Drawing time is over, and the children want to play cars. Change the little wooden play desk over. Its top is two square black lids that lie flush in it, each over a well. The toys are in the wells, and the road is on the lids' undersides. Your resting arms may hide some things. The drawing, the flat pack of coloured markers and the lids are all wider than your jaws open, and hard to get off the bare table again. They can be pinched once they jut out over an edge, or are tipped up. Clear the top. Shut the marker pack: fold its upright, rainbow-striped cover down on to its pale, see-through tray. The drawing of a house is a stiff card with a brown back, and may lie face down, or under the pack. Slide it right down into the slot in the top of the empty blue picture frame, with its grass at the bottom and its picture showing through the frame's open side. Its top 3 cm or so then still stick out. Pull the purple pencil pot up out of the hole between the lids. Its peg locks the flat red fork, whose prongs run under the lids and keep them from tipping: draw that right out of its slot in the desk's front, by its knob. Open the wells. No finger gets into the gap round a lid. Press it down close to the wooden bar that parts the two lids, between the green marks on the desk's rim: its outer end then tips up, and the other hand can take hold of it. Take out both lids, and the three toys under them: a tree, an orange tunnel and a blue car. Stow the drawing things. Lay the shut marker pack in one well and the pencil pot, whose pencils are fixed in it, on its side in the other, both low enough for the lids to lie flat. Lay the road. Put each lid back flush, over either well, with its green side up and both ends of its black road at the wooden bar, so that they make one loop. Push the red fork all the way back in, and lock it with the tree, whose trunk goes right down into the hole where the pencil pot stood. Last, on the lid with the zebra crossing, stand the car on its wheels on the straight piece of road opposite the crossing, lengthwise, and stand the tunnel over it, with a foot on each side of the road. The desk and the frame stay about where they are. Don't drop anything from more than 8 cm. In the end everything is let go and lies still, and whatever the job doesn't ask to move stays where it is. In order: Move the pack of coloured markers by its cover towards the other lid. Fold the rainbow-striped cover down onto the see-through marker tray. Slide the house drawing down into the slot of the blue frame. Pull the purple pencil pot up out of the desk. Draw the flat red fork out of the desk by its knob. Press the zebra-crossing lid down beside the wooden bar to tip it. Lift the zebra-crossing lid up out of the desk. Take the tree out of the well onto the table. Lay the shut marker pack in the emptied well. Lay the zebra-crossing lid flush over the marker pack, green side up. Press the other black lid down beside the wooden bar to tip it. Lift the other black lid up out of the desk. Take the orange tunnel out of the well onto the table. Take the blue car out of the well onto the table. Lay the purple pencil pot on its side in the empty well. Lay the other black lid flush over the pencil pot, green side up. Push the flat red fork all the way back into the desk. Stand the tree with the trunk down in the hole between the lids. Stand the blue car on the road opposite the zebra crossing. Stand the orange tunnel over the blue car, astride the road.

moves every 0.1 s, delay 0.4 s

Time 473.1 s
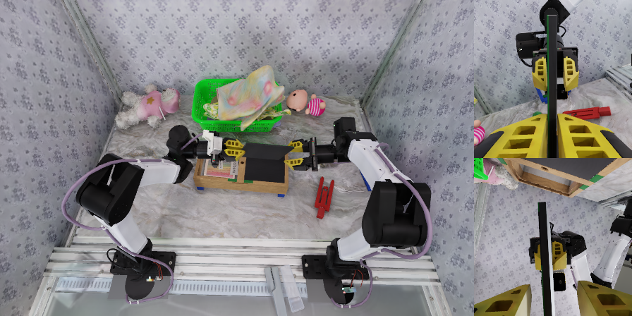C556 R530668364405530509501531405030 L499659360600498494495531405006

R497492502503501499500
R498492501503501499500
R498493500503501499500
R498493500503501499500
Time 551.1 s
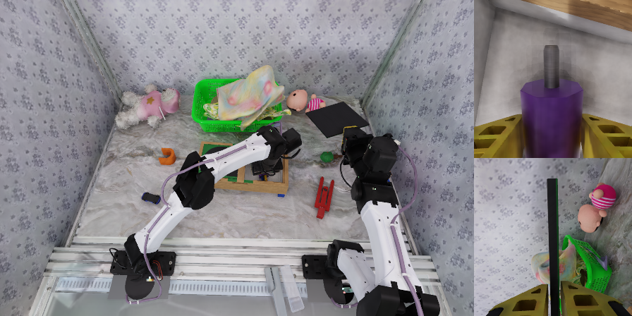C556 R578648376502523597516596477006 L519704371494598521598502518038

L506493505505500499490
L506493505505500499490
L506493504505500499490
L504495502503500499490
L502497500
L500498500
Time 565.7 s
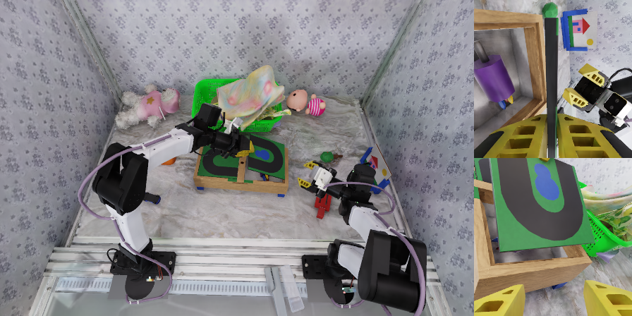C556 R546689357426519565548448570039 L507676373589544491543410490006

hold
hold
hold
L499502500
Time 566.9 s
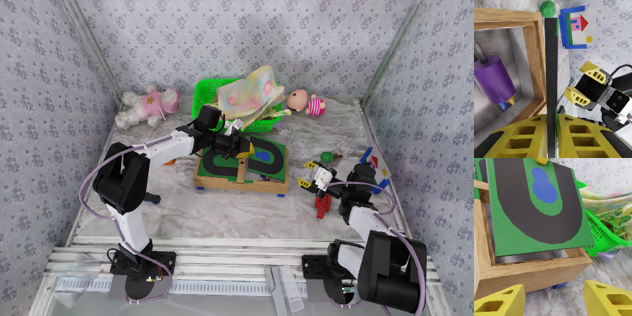C556 R546688357426519565548448570039 L507678373590543490541410488006

L499505501
L498505498
L498505496
L498507496
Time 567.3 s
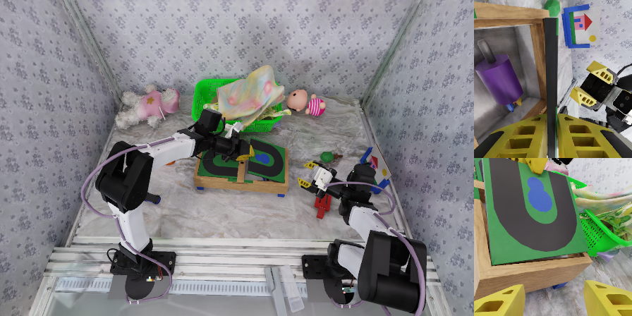C556 R546688357426519565548448570039 L507681373590542490541410488006

L497508496497498503495
L497510498494498503495
L496512499492498503495
L497513500490498504495
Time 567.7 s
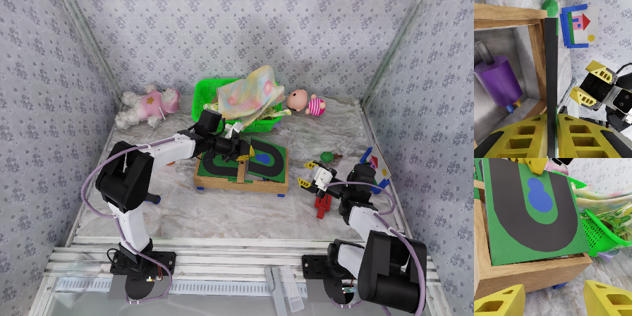C556 R546688357426519565548448570039 L507681373591541490540409487006

L497514502488498504495
L497513502488498504495
L497512501488498505495
L499510500490498505495
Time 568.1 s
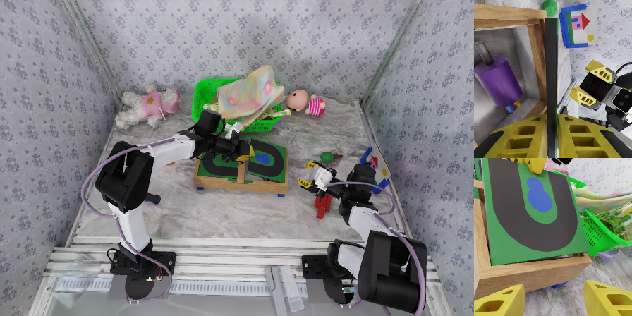C556 R546689357426519565549448570039 L507681373591541490539409487006

L501508499491498505495
L502507499492498505495
L503507499493498505495
L503507499493498504495
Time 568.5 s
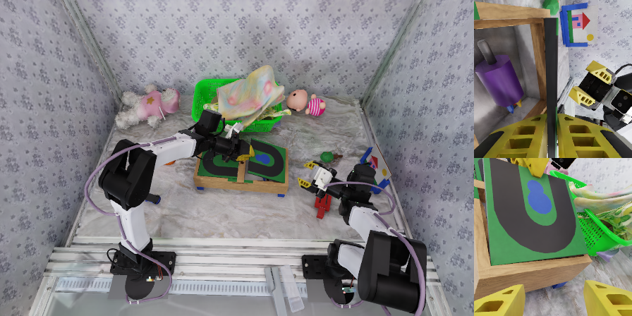C556 R546689357426519565549448570039 L507682374591540487539408491006

L503507498494498504495
L503507498494498504495
L503506498494498504495
L503506498494498504495
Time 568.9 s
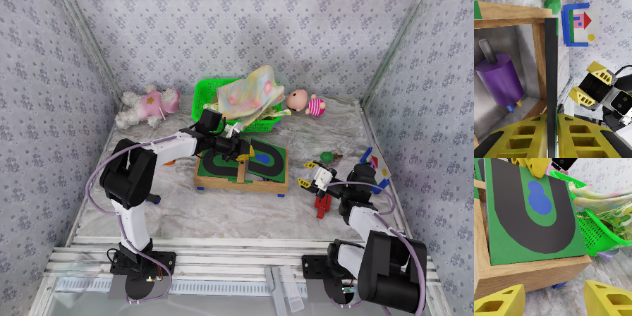C556 R546689357426519565549448570039 L507682374591540487539408492006

L503507498494498504495
L503506498494498504495
L503506498494498504495
L503506498494498504495
L503506498494498504495
L503502498495498504495
L503497498495498504495
L501489498497498504495
L499481499500498503495
L497479499504498502495
L496477499508498501495
L496478499508498501495
L496479499507498501495
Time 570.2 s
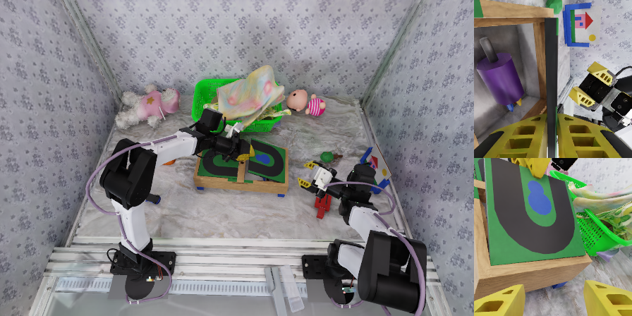C556 R546689357426519565549448570039 L508682374590541487541409494006

L496482499505498502495
L496485499504498502495
L497485499503497502495
L497484500504497502495
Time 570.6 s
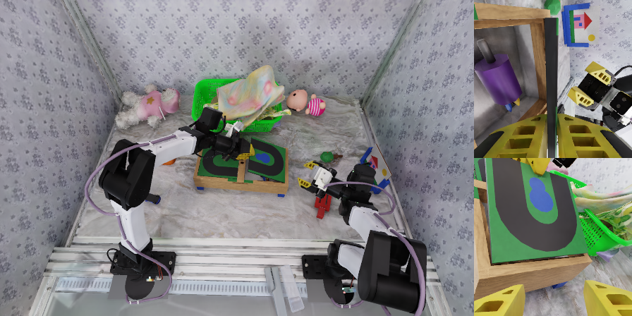C556 R546689357426519565549448570039 L507680374590541487541409491006

L498485500503498501495
L498489500
L500495501
L500499502
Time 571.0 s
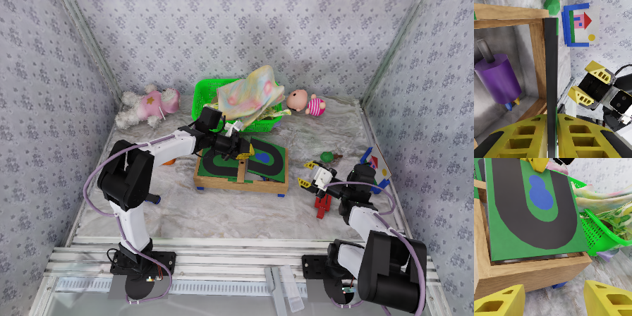C556 R546689357426519565549448570039 L507679373590542488541410490006

L501498502
L501498502
hold
hold
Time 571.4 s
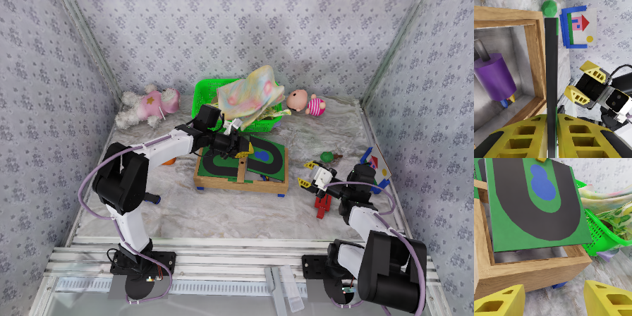C556 R546689357426519565549448570039 L506677373590543490542410489006

hold
hold
L501503500
L502505499
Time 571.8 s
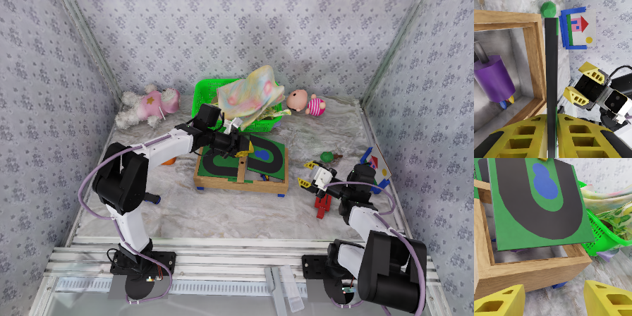C556 R546689357426519565549448570039 L506676373590543491542410489006

L503508499501501499495
L503511499
L502516500
L502522499
L501525498
L501525498
L501522498
L501521497
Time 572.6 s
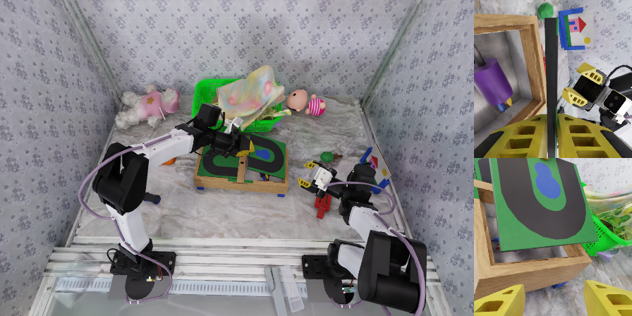C556 R546689357426519565549448570039 L507675374590542491541410487006

L500522494497500501495
L499522491496500501495
L499522494494500501495
L499520498493500501495
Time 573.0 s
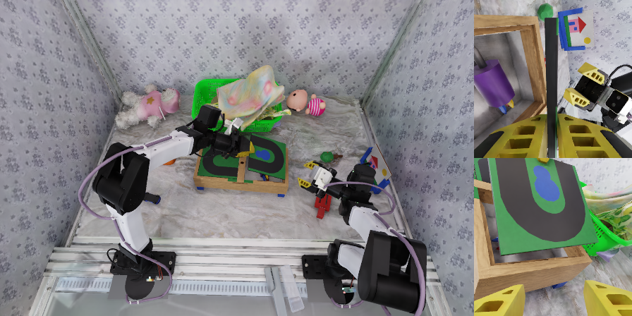C556 R546689357426519565549448570039 L507676373590542492540410485006

L500519501491500501495
L500521502489500501495
L500521503488500501495
L499519502487500501495
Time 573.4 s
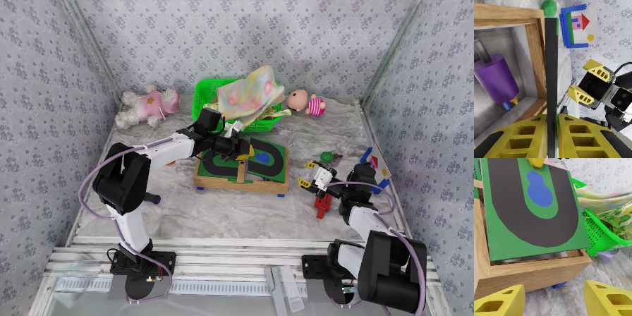C556 R546689357426519565549448570039 L507679372590542491541410486006

L501514500488500501495
L502513499489500501495
L503513499490500500495
L504511500491500500495
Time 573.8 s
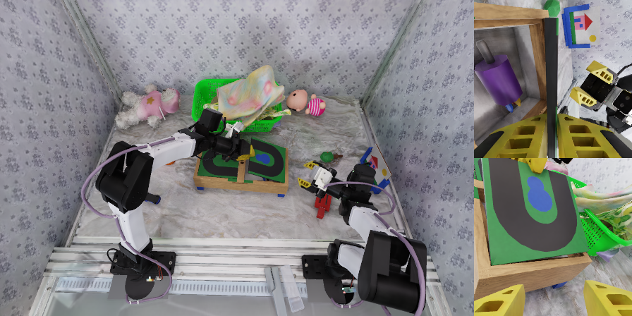C556 R546689357426519565549448570039 L508681373590543490541410488006

L504511499492500500495
L504511500492500500495
L504511499493500500495
L504511499493500500495
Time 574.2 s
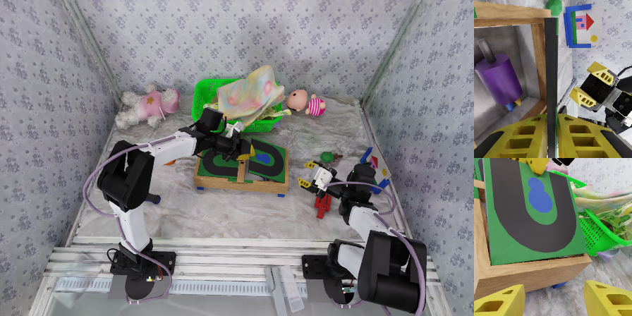C556 R546689357426519565549448570039 L508681373589543489542410491006

L503511499493500500495
L504511499493500500495
L504510499494501499495
L504510499495501499495
L504510499496501499495
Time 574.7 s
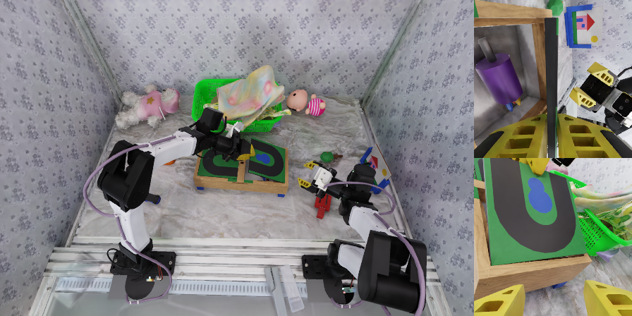C556 R546689357426519565549448570039 L508681373589543489543410492006

L504509499496501499495
L504509499496501499495
L504505499496501499495
L504500499496501499495
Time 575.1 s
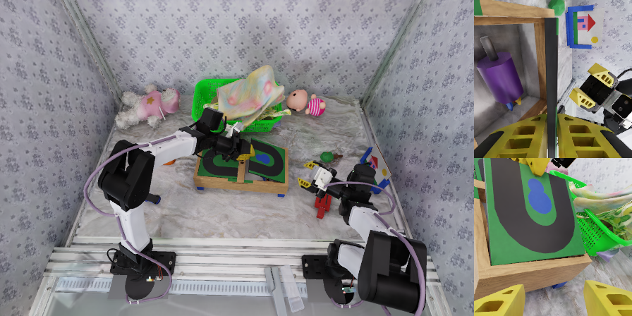C556 R546689357427519565549448570039 L508681373589543488543410494006

L502492499499501499495
L500484500502501499495
L497484499505501499495
L494487498507501499495
L494490497506501499495
L494491497506500499495
L494494497504500500495
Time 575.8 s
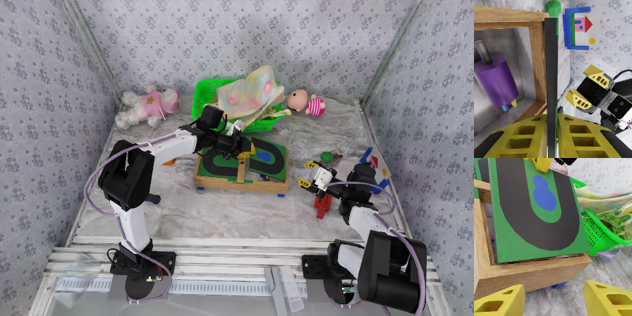C556 R546689357427519565549448570039 L508679374590543489542410493006

L494496497503500500495
L494497498
L494497498
L495498498
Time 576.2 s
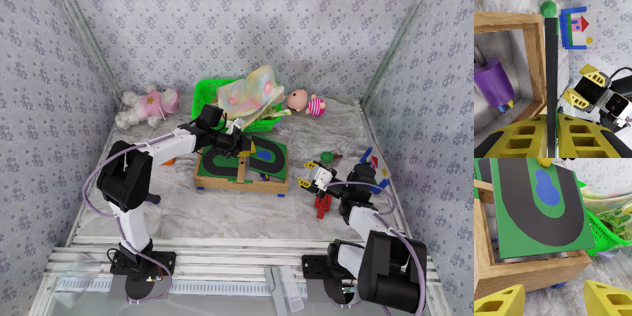C556 R546689357427519565549448570039 L508677374590543489542410490006

L496501497
L497504498
L498506499
L499504500
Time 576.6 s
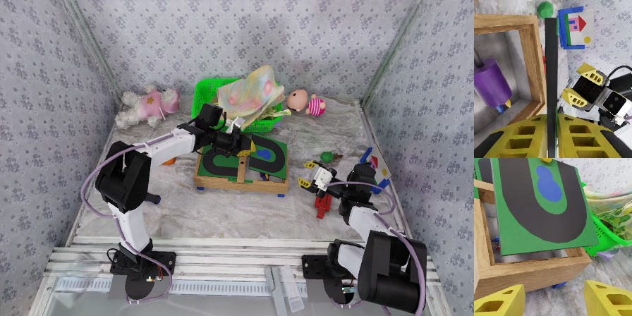C556 R546689357427519565549448570039 L508675374590542490541410487006

L499503501
L499502501
hold
hold
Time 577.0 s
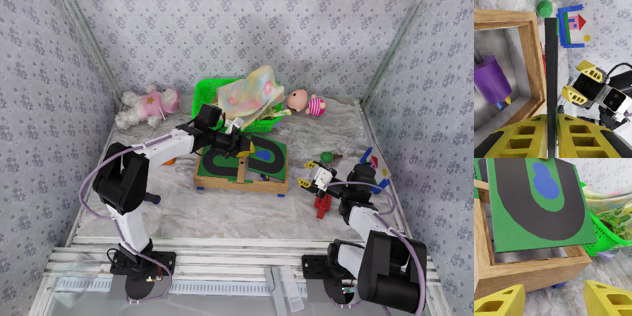C556 R546689357427519565549448570039 L507676373590542490541410487006

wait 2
L499502502
L499504502
L499507502500499500495
L499510503
L500512503
L501512506
L502511507
L502512507
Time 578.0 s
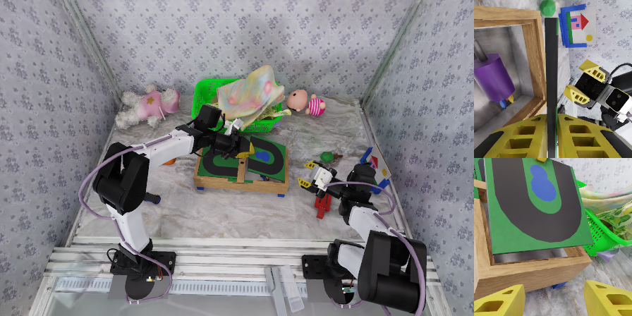C556 R546689357427519565549448570039 L507677372590543489542410488006

L502511506
L502511506
L502511503
L502511500
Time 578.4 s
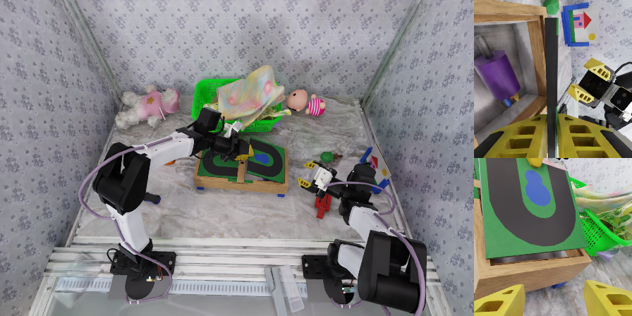C556 R546689357427519565549448570039 L506679372590543490542410488006

L501512499498498501495
L501513498497498501495
L501515501495498502495
L500516503493499502495
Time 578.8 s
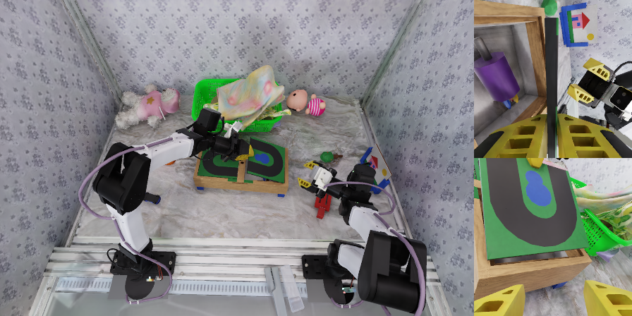C556 R546689357427519565549448570039 L507679372590542490540409487006

L501517504491499503495
L501518505489499503495
L501518505488499503495
L502518505488500503495
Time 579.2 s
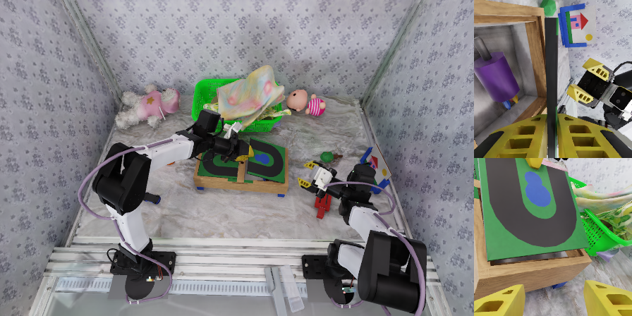C556 R546689357427519565549448570039 L507679372591541490539409487006

L503516504490500503495
L505515504492500503495
L506513503493499503495
L507513503493499502495
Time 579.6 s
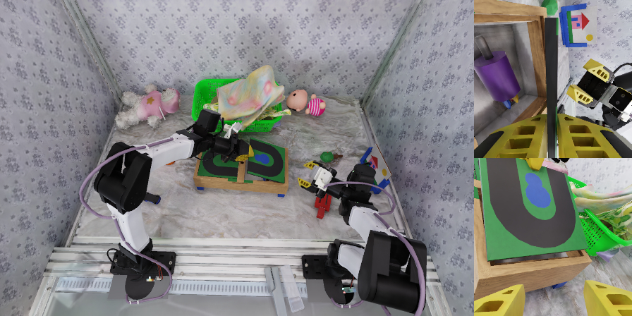C556 R546689357427519565549448570039 L507680372591541489540409490006

L507513503494499502495
L506512504494499502495
L506512504495499502495
L506512504495500502495
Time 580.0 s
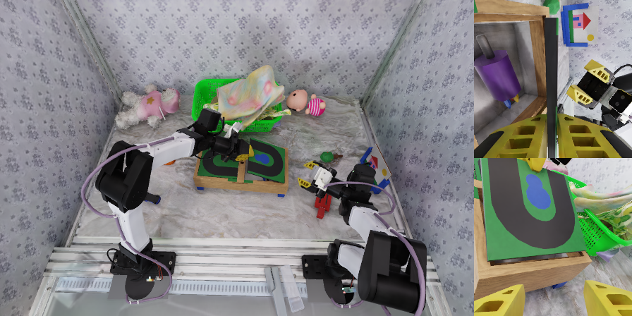C556 R546689357427519565549448570039 L507680373590541488540409492006

L505512504495500502495
L505512504495500502495
L504511503496500502495
L503509501497499502495
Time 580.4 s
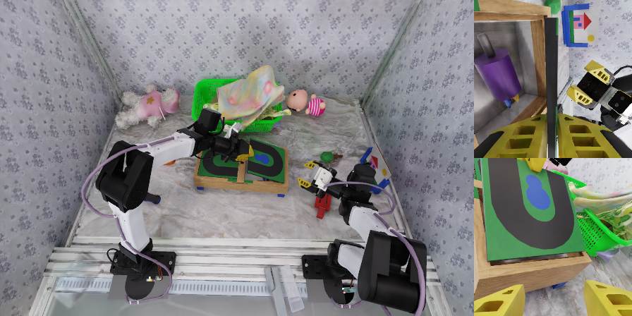C556 R546689357427519565549448570039 L507680373590541488541409494006

L503505499
L502505499
L502504499
L502506499500500504535
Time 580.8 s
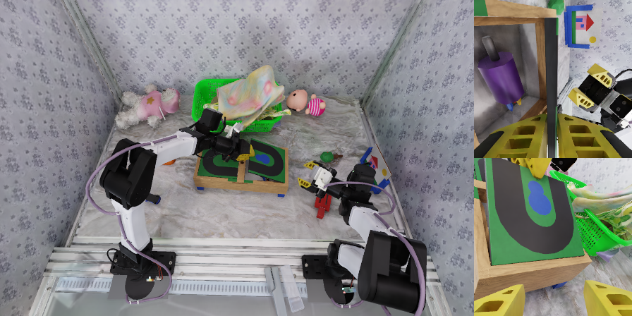C556 R546689357427519565549448570039 L507682374590541487541409497006

L502508499500500508535
L502510499501500514524
L502507498503501519500
L501507497504502522500
